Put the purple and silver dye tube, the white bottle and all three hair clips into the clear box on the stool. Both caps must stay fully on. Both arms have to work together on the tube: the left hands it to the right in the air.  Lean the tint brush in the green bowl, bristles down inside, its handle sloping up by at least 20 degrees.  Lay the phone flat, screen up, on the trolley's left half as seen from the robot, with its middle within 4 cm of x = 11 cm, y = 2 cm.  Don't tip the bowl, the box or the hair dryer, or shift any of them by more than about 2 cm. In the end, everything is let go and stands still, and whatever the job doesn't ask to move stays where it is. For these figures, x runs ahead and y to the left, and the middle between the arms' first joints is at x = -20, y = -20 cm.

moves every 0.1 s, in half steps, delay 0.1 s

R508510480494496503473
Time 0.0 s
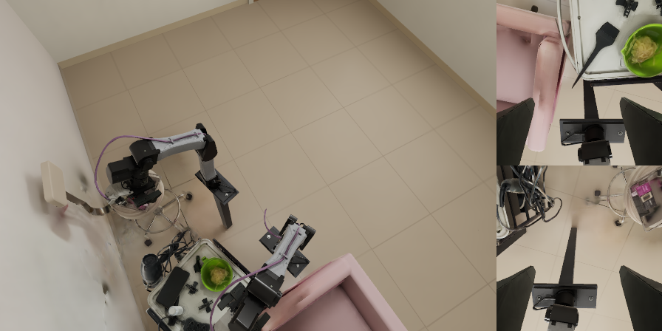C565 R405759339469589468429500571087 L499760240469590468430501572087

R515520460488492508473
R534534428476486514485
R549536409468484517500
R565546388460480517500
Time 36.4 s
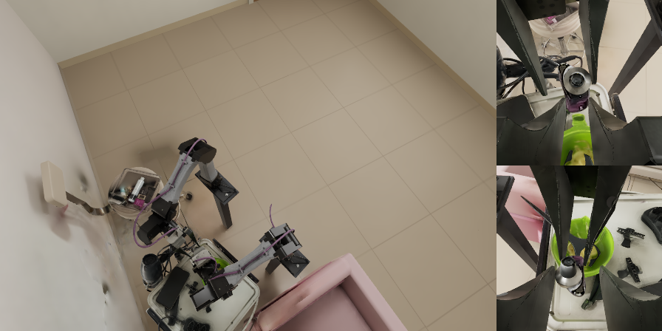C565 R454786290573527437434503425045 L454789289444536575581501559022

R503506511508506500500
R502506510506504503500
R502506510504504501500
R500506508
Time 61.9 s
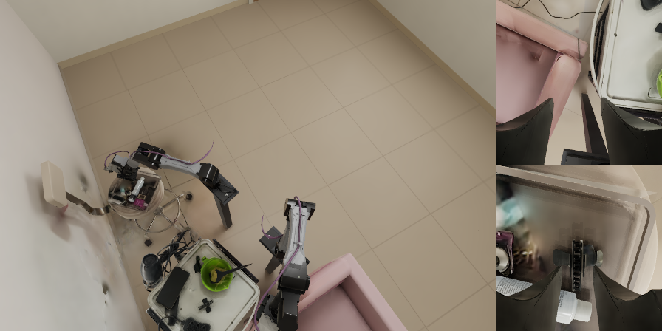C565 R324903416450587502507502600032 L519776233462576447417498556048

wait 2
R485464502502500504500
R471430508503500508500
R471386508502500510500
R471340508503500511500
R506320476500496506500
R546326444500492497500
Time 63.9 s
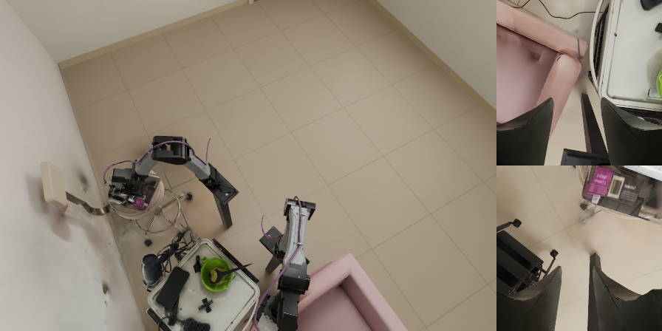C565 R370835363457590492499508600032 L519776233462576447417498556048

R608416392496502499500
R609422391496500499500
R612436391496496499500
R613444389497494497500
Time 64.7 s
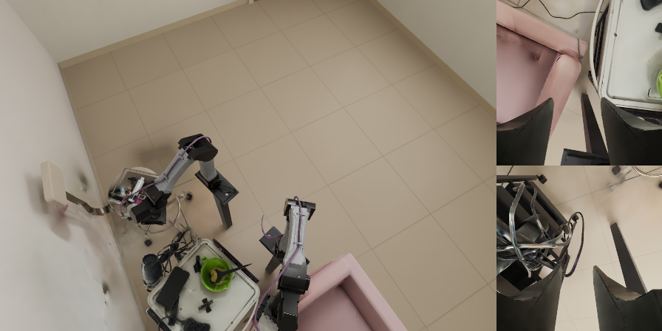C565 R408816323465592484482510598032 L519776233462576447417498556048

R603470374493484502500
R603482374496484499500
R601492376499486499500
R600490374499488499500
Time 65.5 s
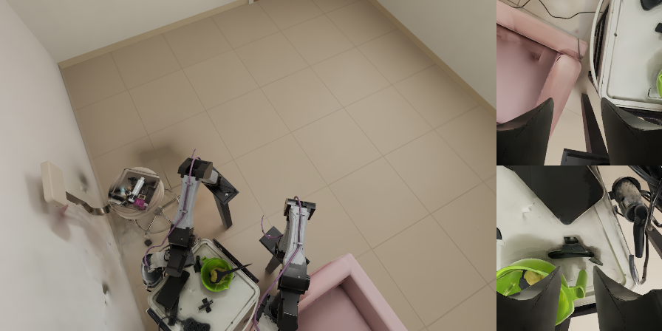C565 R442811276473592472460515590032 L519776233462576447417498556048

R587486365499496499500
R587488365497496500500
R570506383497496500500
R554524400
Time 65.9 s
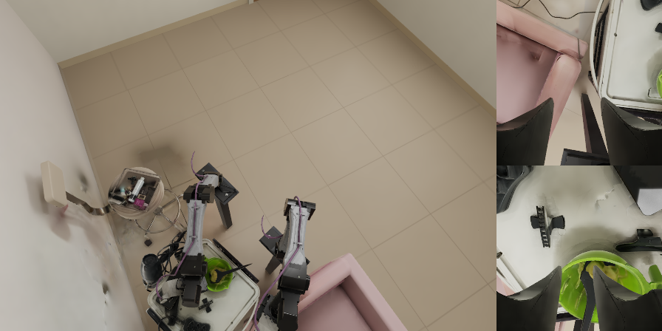C565 R457809252476592470456517588032 L519776233462576447417498556048

R523542442
R503550470
R498530493
R499514499
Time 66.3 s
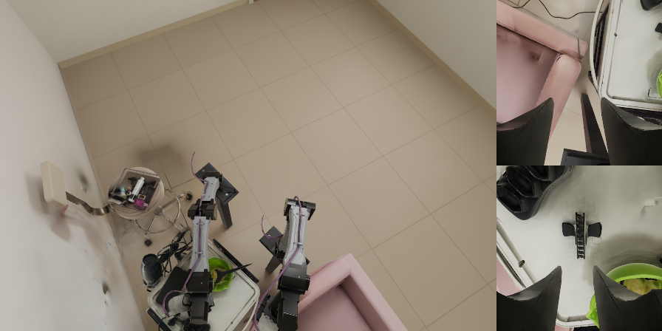C565 R459815244476592470457518588032 L519776233462576447417498556048

R497510506
R497510506
R497510506
R497510506
R499510507
R500510506
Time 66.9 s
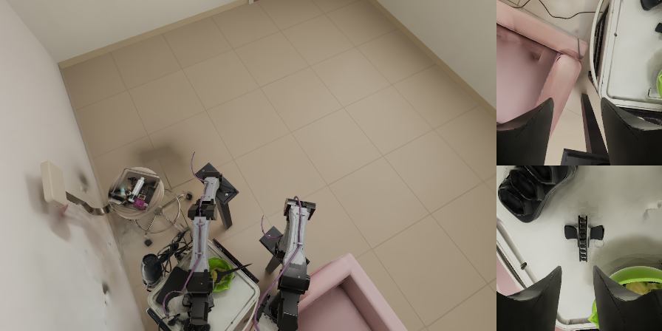C565 R459815244475592470457517588032 L519776233462576447417498556048

R500508506
R502506504
R503506503
hold
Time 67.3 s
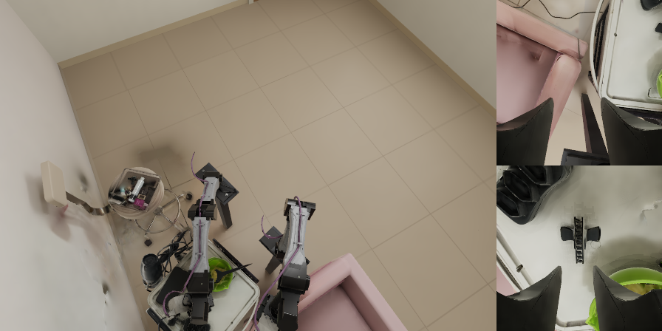C565 R459816245475592471457516589032 L519776233462576447417498556048

hold
hold
R503510497
R501520493
R498538490
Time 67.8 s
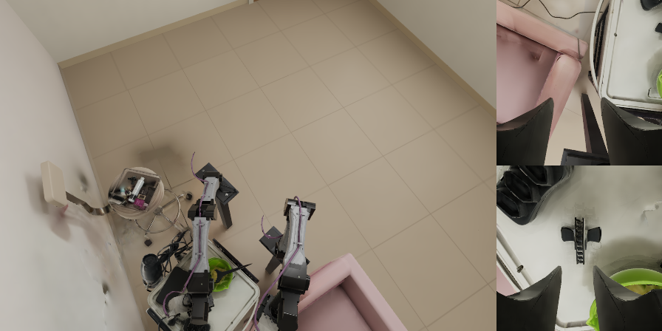C565 R459817244475592470457517589032 L519776233462576447417498556048

R494552492
R493556496
R490552499
R489540498
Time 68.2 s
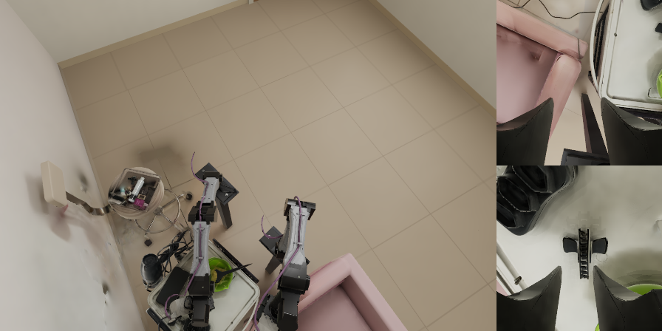C565 R459824242475592470457517589032 L519776233462576447417498556048

R486534498
R487526499
R490522502
R492514503
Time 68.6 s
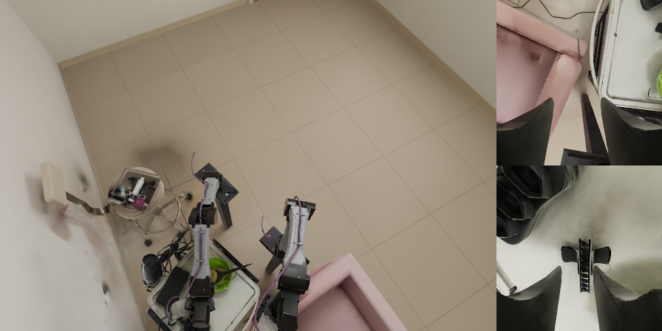C565 R459828241475592470456517588032 L519776233462576447417498556048

R492510503
R492508503
R492510503
R492508503
R492508503
R492508503
R492508503
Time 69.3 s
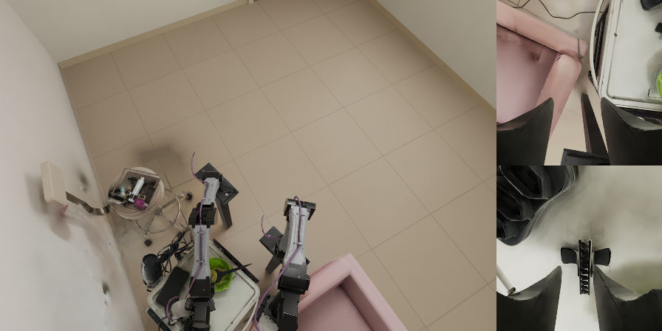C565 R459828241475592470456517588032 L519776233462576447417498556048

R492508503
R494506503
hold
R506492497
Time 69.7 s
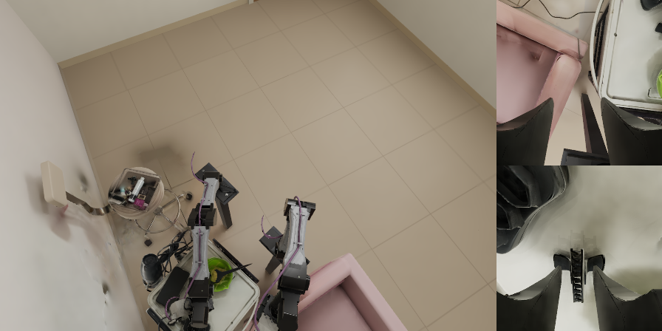C565 R457830242474592472456515589032 L519776233462576447417498556048

R506492497
R504492498
R504492498
R504492498
R504494498
R501494499
R501494499
R501494499499500499468
R501494499499500499468
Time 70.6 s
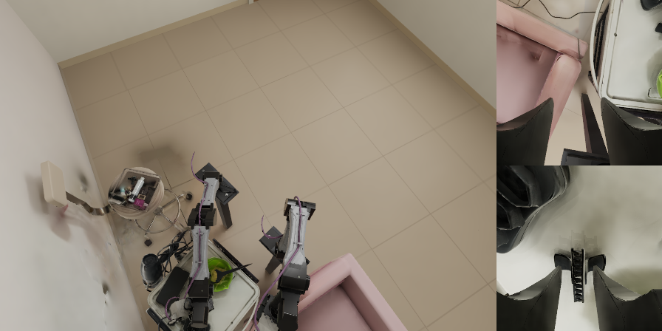C565 R457830242475593471456516589018 L519776233462576447417498556048

R500494500499500499482
R500494500499500501482
R500494500499500501482
R499494499
R499494499
R499494499
R499494499
R497494500
R499494499
R499494499
R499494499
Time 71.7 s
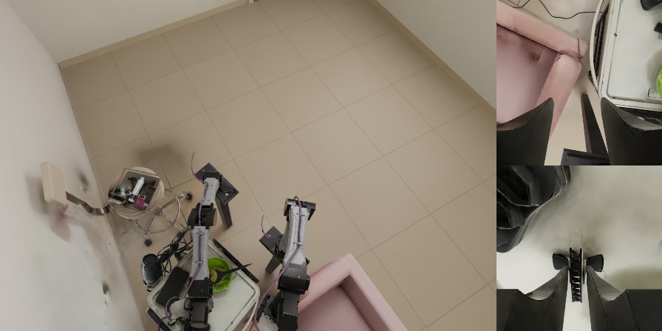C565 R457830242475592471456516589019 L519776233462576447417498556048

R499494499
R499494499
R497494497
R499494499
R499494499
R499494499
R499496499
R501496499
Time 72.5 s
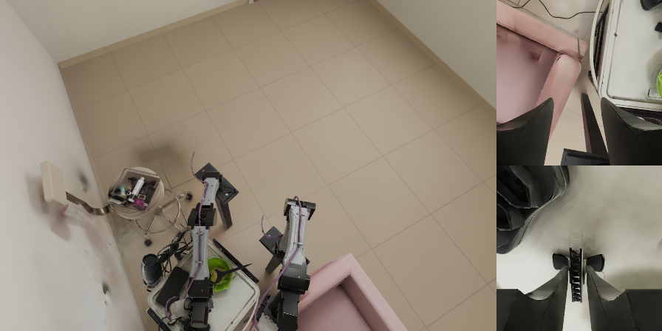C565 R457830242474592471456515589019 L519776233462576447417498556048

R502478489494500497490
R502460477490500499490
R502438483489498498490
R504426490489498498490
R504406504487498499490
R507380501482498499490
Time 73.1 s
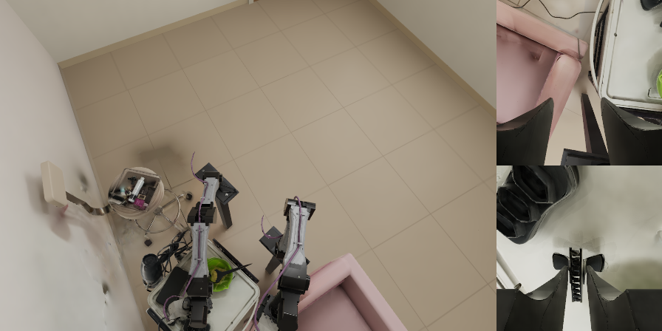C565 R457821241474591468456519588019 L519776233462576447417498556048

R497366524482500499490
R485368543482500499490
R461422595497498500490
R440484635514494499490
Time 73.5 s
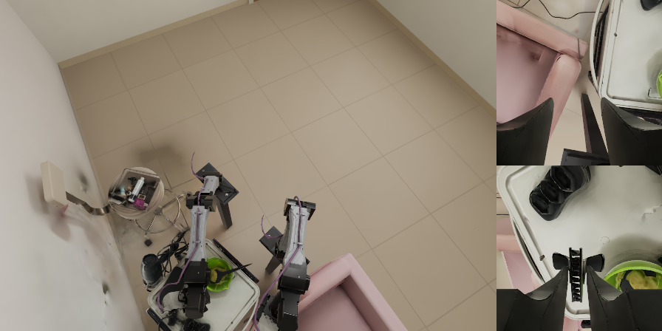C565 R456797248474587457456529585019 L519776233462576447417498556048

R424526645520484499490
R426536633517474499490
R436532629516464501490
R442526631516458501490
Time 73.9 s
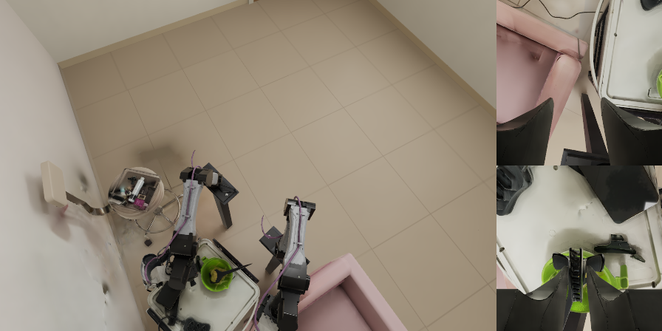C565 R442799272475589463451521585019 L519776233462576447417498556048

R437524633516458501490
R433526634514460499490
R426528633514466499490
R423528630513472498490
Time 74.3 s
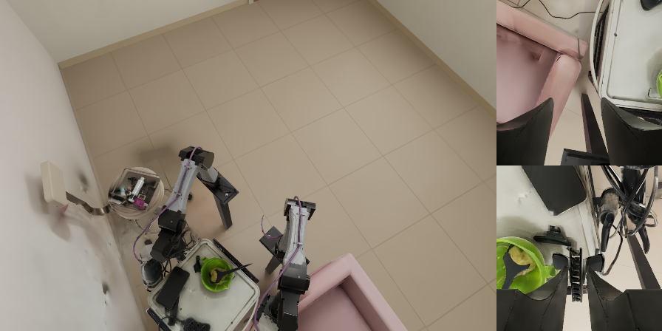C565 R428799296477591466441515579019 L519776233462576447417498556048

R419528624511476497490
R416528624508480497490
R414532622507482495490
R416536621505484494490
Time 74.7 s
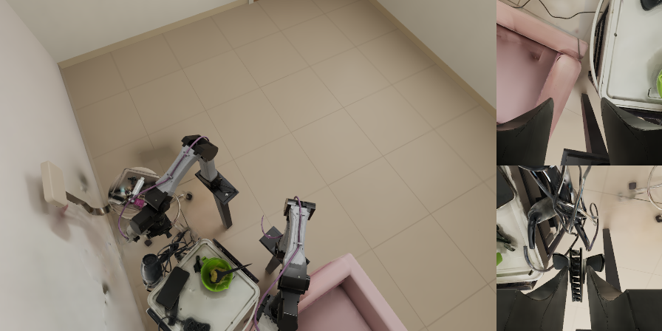C565 R410801318475592469440510579019 L519776233462576447417498556048

R420548616504484493490
R422560613504482493490
R427578609501480493490
R429594606501478493490
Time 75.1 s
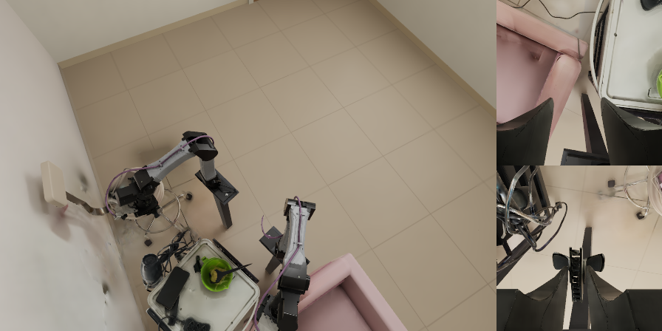C565 R393805340473592472441507580019 L519776233462576447417498556048

R439616604502476489490
R446622600500474489490
R453630595498474490490
R458636592497474489490
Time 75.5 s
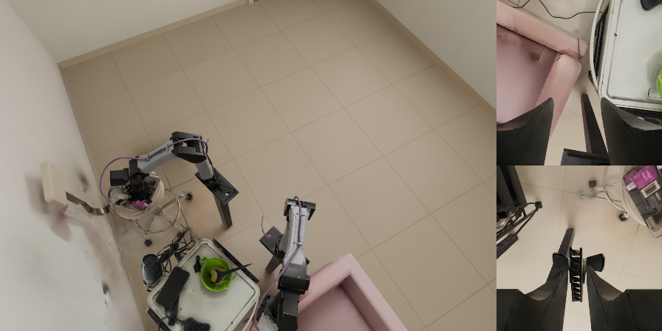C565 R380820360473593474438505578019 L519776233462576447417498556048

R462640588497474489490
R462642588495476490490
R458638587494476495490
R447630587493476499490
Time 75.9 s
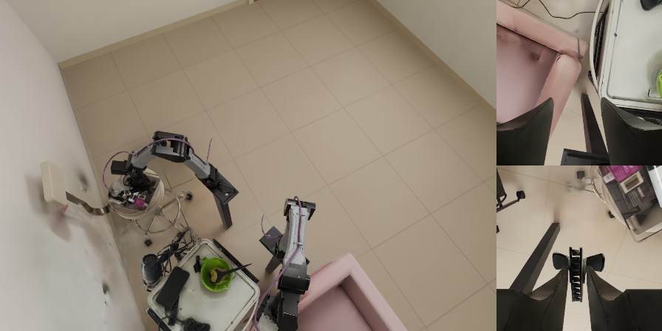C565 R373841378479594474434506575019 L519776233462576447417498556048

R440626586492478500490
R440628586492478500490
R443632586493478502490
R444634587493478502490
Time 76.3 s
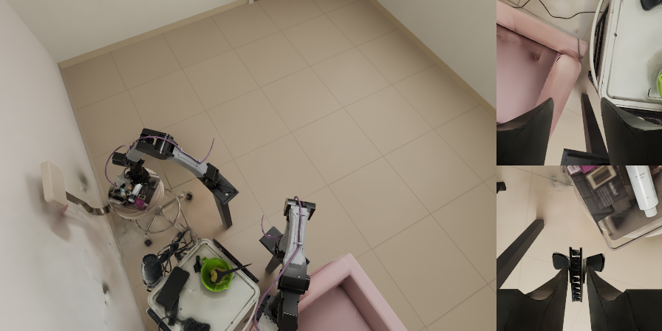C565 R362860395481595474429505570019 L519776233462576447417498556048

R449638578492480503490
R459642568492482500490
R482644535490486499490
R499646507489488498490
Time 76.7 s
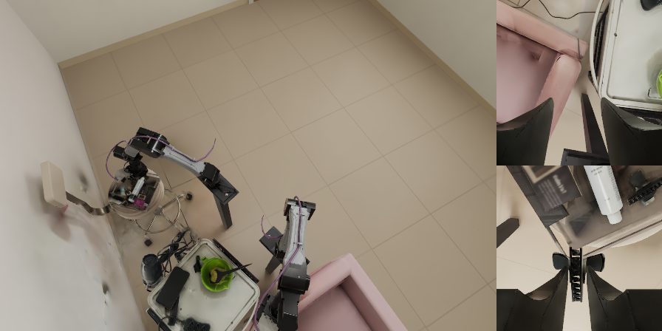C565 R352878410480595474425502566019 L519776233462576447417498556048

R512630487487492496490
R512616481487494496490
R512594481489496498490
R511584483490498499490
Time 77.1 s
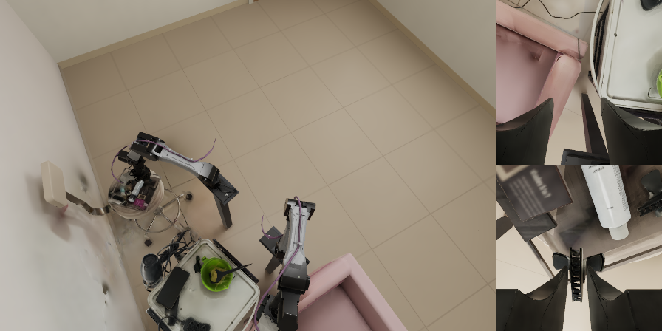C565 R352893411482595473423503564019 L519776233462576447417498556048

R513566482489498498490
R516552480489498498490
R519542479489498498490
R519538479489498498490
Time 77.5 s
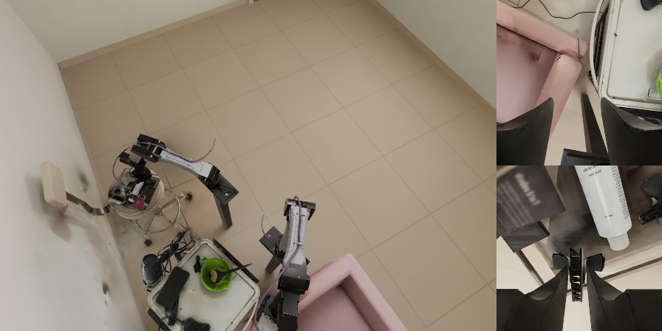C565 R351897411481594473423502564019 L519776233462576447417498556048

R519538479487498496490
R522540479488498495490
R519534482490498496490
R517522488494500497490
